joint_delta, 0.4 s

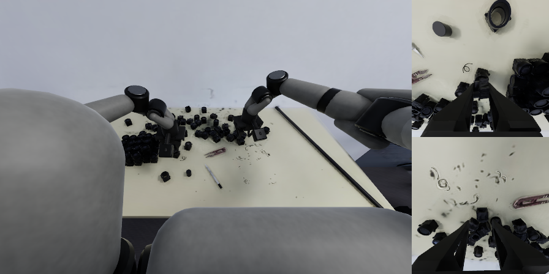R joints -56 29 -50 -75 -48 -72 -68, 509 -105 57, 0 0 -100, -24 97 0, 44. L joints -43 58 -46 -105 -40 -57 -73, 444 190 53, 1 0 -100, 0 100 0, 26. Torso joints 520. Base. Camera 64 62 510, 69 0 -72, 0 -100 0

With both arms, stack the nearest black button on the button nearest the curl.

R500500500500500500500499 L507498500500491500504497 B500500500
